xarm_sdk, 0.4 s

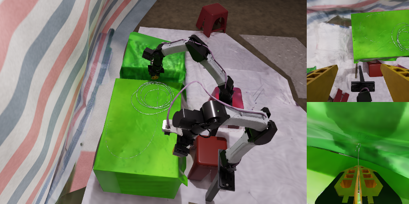R 471 -349 -20, 15 3 -99, -95 -29 -15, 0. L 272 275 302, 45 -2 -89, 2 -100 3, 94. Camera 283 762 1192, 10 -60 -80, -99 -17 0
right.set_servo_cartesian([471.0, -349.3, -19.7, -171.2, -0.9, -73.3])
right.set_gripper_position(4)
left.set_servo_cartesian([272.1, 274.9, 302.2, 178.1, -26.8, 2.2])
left.set_gripper_position(849)

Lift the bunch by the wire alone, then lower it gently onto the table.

right.set_servo_cartesian([467.0, -330.3, 99.7, -163.4, -18.0, -75.4])
right.set_gripper_position(0)
left.set_servo_cartesian([272.1, 274.9, 302.3, 178.1, -26.8, 2.2])
left.set_gripper_position(850)
